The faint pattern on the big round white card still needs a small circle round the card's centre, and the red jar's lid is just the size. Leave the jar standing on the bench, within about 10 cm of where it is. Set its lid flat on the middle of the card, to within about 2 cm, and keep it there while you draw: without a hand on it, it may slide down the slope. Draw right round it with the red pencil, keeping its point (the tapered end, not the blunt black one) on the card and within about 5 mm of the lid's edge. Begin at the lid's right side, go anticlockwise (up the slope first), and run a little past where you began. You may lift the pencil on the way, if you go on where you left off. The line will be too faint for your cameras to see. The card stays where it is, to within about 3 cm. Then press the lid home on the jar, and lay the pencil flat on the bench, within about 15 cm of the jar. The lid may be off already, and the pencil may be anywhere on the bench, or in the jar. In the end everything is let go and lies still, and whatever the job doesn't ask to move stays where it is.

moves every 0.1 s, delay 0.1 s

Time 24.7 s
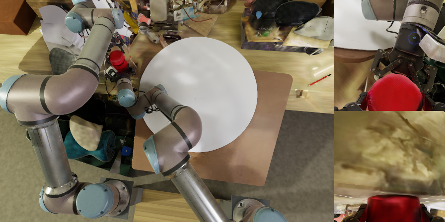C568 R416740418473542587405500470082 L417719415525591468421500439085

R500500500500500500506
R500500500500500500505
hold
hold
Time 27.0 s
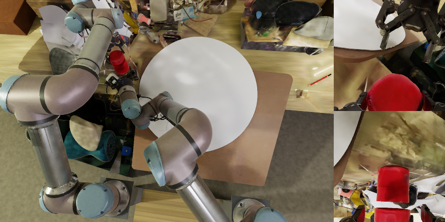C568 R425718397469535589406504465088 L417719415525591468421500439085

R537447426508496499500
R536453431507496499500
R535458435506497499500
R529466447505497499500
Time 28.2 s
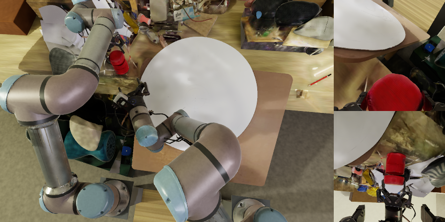C568 R440698368465525590408510461088 L417719415525591468421500439085

hold
hold
R500501501500500500460
R500501501500500500460
R500501501499500500460
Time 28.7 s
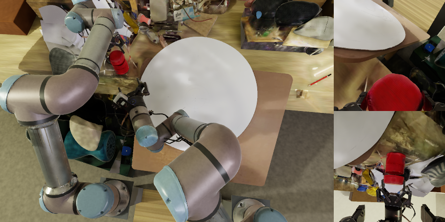C568 R440698368464525590408510461088 L417719415525591468421500439085

hold
R500501501499500499460
R500500501500500500469
R500499500500500500481
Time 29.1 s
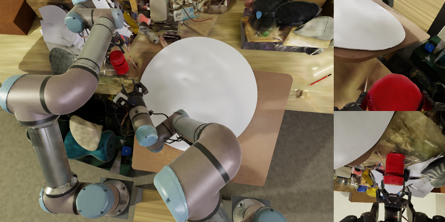C568 R440698368464526590408510461048 L417719415525591468421500439085

R500499500500500500481
R500499500500500500491
hold
hold
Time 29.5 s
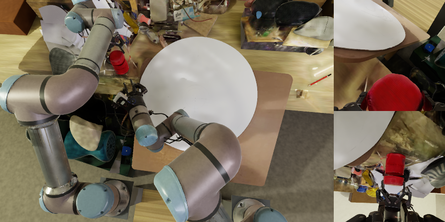C568 R440698368464526590408510461028 L417719415525591468421500439085

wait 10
L501500498499499500490
L503499492496495500490
L506497484491489500490
L510495474486482500490
L514491464480475501490
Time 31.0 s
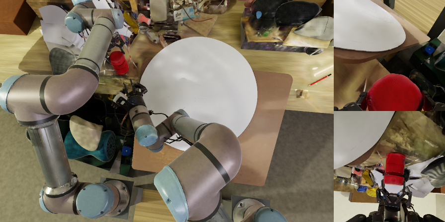C568 R440698368464526590408510461028 L418719413526590466423498436085

L517487455474468502490
L520483448468463503490
L523478444463458505490
L525473442458455507490
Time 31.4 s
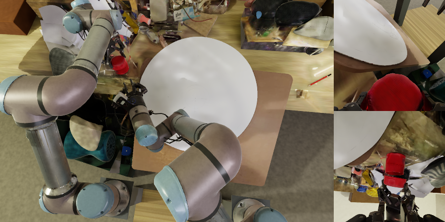C568 R440698368464526590408510461028 L421717403534583456440483422085

L527468442454453509490
L527464444451453511490
L527462448449454512490
L526460453448456514490
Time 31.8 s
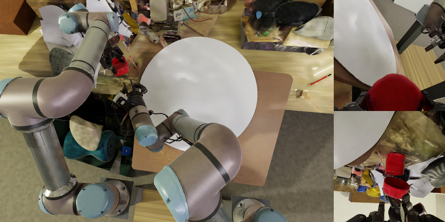C568 R440698368464526590408510461028 L428710389548567444474450418085

L525460459448459514490
L523461465450463514490
L520464471454468513490
L517468478460473512490
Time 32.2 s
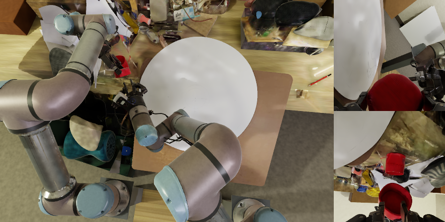C568 R440698368464526590408510461028 L434700377564546438510415448085

L513474484467478510490
L509481489475484507490
L505488493484490505490
L503493496491494503490
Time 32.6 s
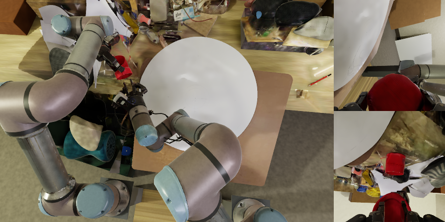C568 R440698368464526590408510461028 L437695374571536439524407472085

L501496498495497502490
L500498499
hold
hold
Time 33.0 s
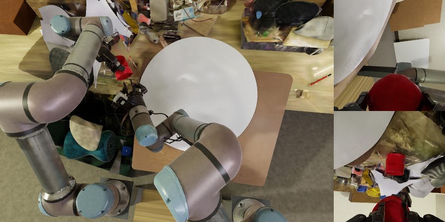C568 R440698368464526590408510461028 L438693373572534440527406479085

hold
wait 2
R496497510
R487490530500500501500
R483487540
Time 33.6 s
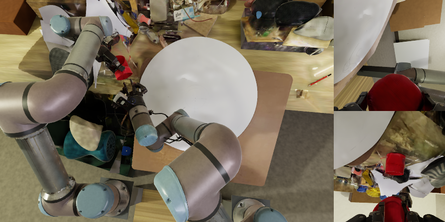C568 R440698368464526590408510461028 L438693373572534440527406479085

R485488535
R490491525
R494495515
R497497508
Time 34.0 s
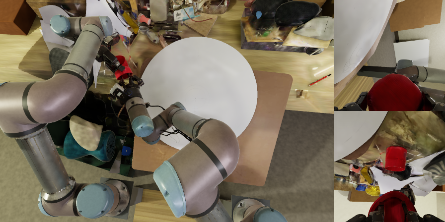C568 R436695376464526590408509461028 L438693373572534440527406479085

R499499504
R500499502
hold
hold
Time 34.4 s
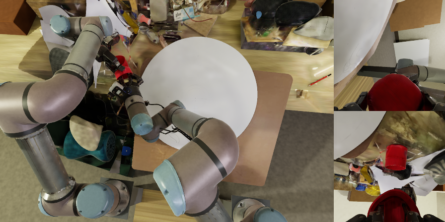C568 R436695378464526590408509461028 L438693373572534440527406479085

R500500500500500501540
R500500499500500500540
R500500499500500500540
R500500499500500500540
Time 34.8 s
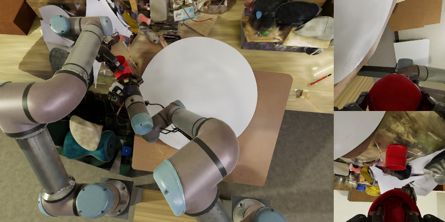C568 R436695378464526590408509461035 L438693373572534440527406479085

R500500499500500500540
R501500500500501500535
R501500500500501500535
R501500500500501500535
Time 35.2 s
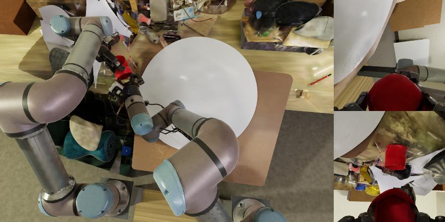C568 R436694378464526590408508461053 L438693373572534440527406479085

R501501500500501500535
R501501501500500500535
R501501501500500500535
R501501501500500500535
R501501501500500500535
R501501500500500500535
R501501500500500500535
R501501500500500500535
R501501500500500500535 L500500500500500499514
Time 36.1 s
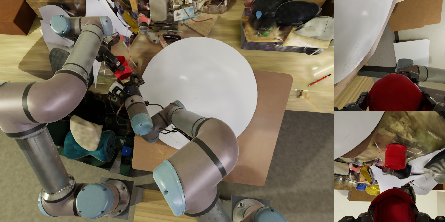C568 R436694378464525590408508461053 L438693373572534440527406479085

R501501500500501500535
R501501500500501499535
R501501501500501499535
R501501501500500499535
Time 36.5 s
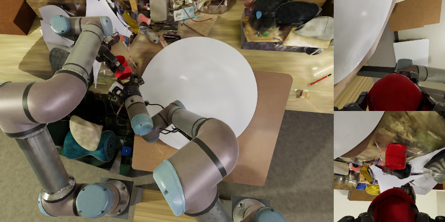C568 R436694378464525590408508461054 L438693373572534440526406479086

R499501500500500500534
R499501500500500500534
R499500500500500500534
R499500500500500500534
R499500499500500500534
R499500499500500500534
R499500499500500500534
R499500499500499500534
R499500499499499500534
R499500499499499500534
R499500500499499500534
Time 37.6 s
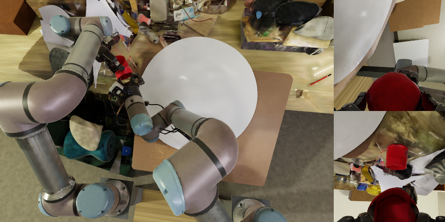C568 R436695378465525590408509462054 L438693373572533440526406479088

R500500499500500500534
R500500499500500500534
R500500499500500500534
R504500502499500500534
R516499511498501501534
R536498523496502501534
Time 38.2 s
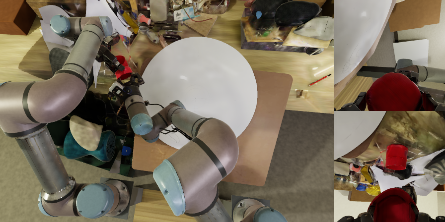C568 R436695378464526590408509461054 L438693373572534440526406479088

R561497538493503502534
R590495551490505502534
R615492557487506504534
R597493545490505504534
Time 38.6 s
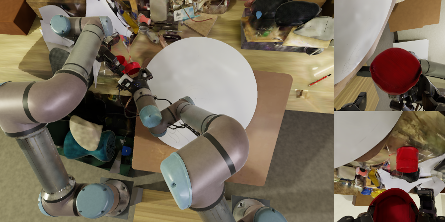C568 R448695386466530589407506463054 L438693373572533440526406479088

R615493543488506506534
R633493538486508508534
R610493528488507507534
R630493523486508510534
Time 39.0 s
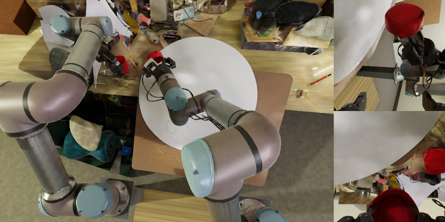C568 R476694397469538587406498467054 L438693373572533440526406479088

R645491513485510513534
R619492508488508512534
R635491498487510515534
R643489485487511519534
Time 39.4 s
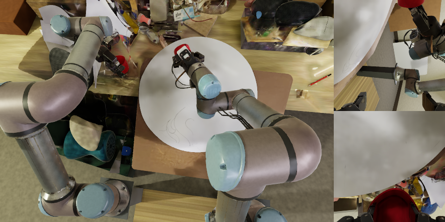C568 R507693401471546584404486475054 L438693373572533440526406479088

R615490484490509515534
R624488473490511519534
R626485462490512522534
R599487467493510518534
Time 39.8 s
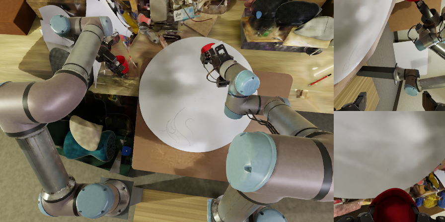C568 R537691398471550582406471484054 L438693373572533440526406479088

R603484458493512521534
R600482451495513523534
R600479444496514525534
R595478440498514526534
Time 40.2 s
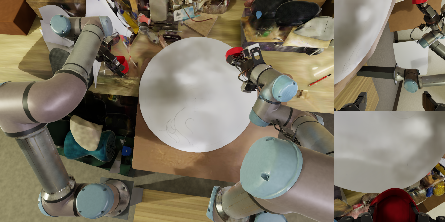C568 R563687388470550581411454496054 L438693373572533440526406479088

R584477442499514525534
R570479447501512522534
R555481456502511518534
R539485467502508513534
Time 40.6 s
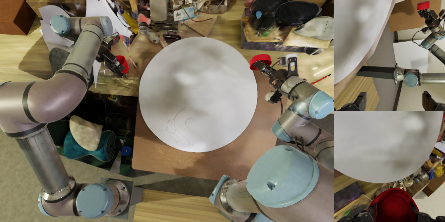C568 R583683374470545584423437506054 L438693373572533440526406479088

R524490479501505509534
R514494487501503505534
R507496493501502503534
R504498496500501501534
